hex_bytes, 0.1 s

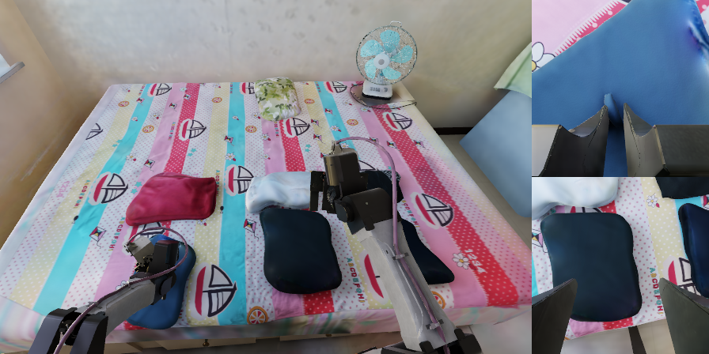R 179 566 437, 12 64 76, 99 -4 -12, 84. L -367 849 364, -58 62 53, 67 -2 74, 14. Camera 894, 0 73 68, 100 1 0

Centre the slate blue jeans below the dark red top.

83A80780384B80A7CA0528008008007F8803807FFF
